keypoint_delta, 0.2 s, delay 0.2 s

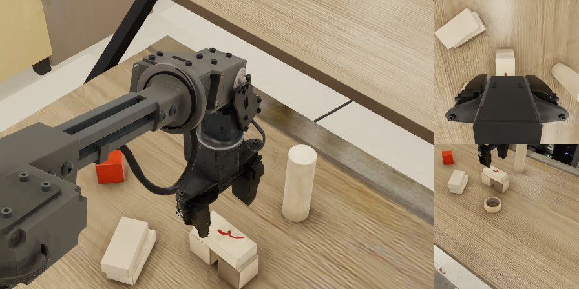R 4 494 417, 1 100 2, 73 -2 69, 50. Camera 576, 0 70 71, 100 0 0

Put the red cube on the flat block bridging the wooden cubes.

R426486572481498518516500481
